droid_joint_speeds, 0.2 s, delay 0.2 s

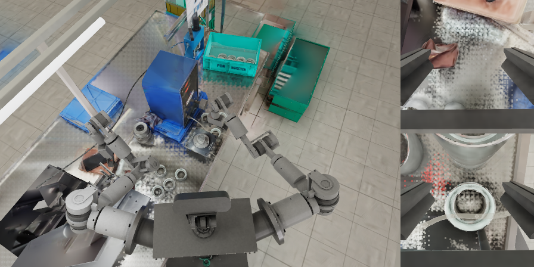R joints 162 -98 -92 -37 -2 98 56, 590 -122 55, 18 -9 -98, -48 -88 -1, 72. L joints 25 107 -132 -103 63 139 -45, 388 476 138, -3 -1 -100, 100 -1 -2, 74. Camera -142 -1 1390, 46 -1 -89, -6 -100 -2

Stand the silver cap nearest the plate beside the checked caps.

[-0.03, -0.03, 0.07, 0.14, -0.07, -0.13, 0.04, 0.00, 0.00, 0.00, 0.00, 0.00, 0.00, 0.00, 0.00, 0.00]
